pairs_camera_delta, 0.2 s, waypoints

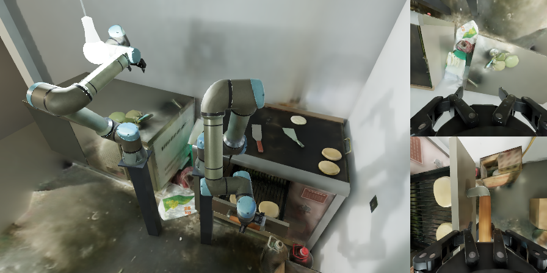R 206 439 1127, 14 54 83, -38 80 -46, 42. L -440 -428 1432, 8 40 91, -99 -10 13, 87. Camera 1116, 0 -78 -62

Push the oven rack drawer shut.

R: position x=+8 y=-11 z=+12 rotation rx=+0.0 ry=+0.1 rz=-0.1 grip=-1
